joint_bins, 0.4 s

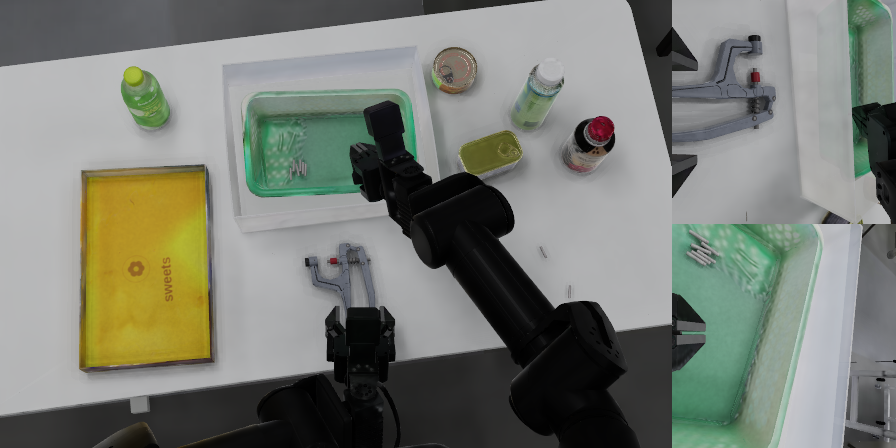R joints -45 -8 50 -45 -49 28 -5, 629 -50 61, 63 32 -71, 35 -93 -12, 3. L joints -25 19 -84 -89 62 -2 66, 369 -29 42, 77 -6 -64, -7 -100 0, 63. Camera 144 24 1368, 27 -2 -96, -7 -100 0

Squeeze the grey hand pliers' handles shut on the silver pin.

126 127 134 130 123 126 127 0 128 128 128 128 128 128 128 151
